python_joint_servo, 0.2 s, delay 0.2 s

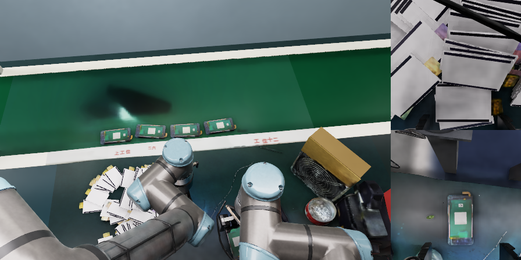R joints 78 -123 139 -106 -90 -19, 266 -171 158, 0 0 -100, -12 99 0, 79. L joints 42 -72 122 -140 -90 28, 422 -15 10, 0 0 -100, 97 25 0, 79. Camera 63 -22 1000, 52 -5 -85, -10 -99 0
right.servo_j([1.362, -2.146, 2.423, -1.843, -1.572, -0.328])
right.gripper.move(0.079)
left.servo_j([0.741, -1.257, 2.137, -2.451, -1.573, 0.491])
left.gripper.move(0.079)

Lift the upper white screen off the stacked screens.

left.servo_j([0.740, -1.249, 2.143, -2.464, -1.573, 0.494])
